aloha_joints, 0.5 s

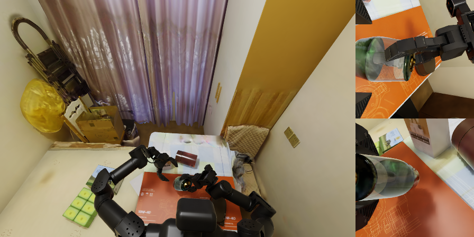R joints -34 -43 50 -136 -155 -20 -69, 336 34 164, 10 64 -76, -57 -59 -57, 76. L joints -77 60 -79 -102 38 5 -77, 375 103 214, -29 -66 -69, -88 47 -8, 108. Camera -58 56 1237, 70 4 -72, 6 -100 0
[-1.343, 1.047, -1.374, -1.777, 0.658, 0.090, -1.340, 1.00, -0.600, -0.751, 0.875, -2.367, -2.710, -0.356, -1.204, 0.71]

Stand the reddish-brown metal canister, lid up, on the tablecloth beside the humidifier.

[-1.453, 0.944, -1.394, -1.740, 0.534, 0.261, -1.340, 1.00, -0.497, -0.867, 0.702, -2.433, -2.844, -0.508, -1.201, 0.33]
